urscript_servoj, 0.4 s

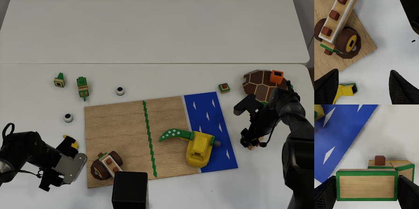R joints -3 110 -72 13 53 -57, 373 -284 72, 9 18 -98, 73 -68 -6, 63. L joints -9 65 -37 -18 53 115, 199 222 133, 19 -29 -94, -88 38 -29, 55. Camera -239 -34 1082, 58 3 -82, 6 -100 0
servoj([-0.0607, 1.9235, -1.2510, 0.2194, 0.9196, -0.9919]) # right
rq_move(94) # right
servoj([-0.1590, 1.1396, -0.6445, -0.3100, 0.9231, 2.0136]) # left
rq_move(115) # left

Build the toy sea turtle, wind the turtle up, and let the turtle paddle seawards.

servoj([-0.0742, 1.8926, -1.1811, 0.2615, 0.8153, -1.0512]) # right
rq_move(198) # right
rq_move(113) # left
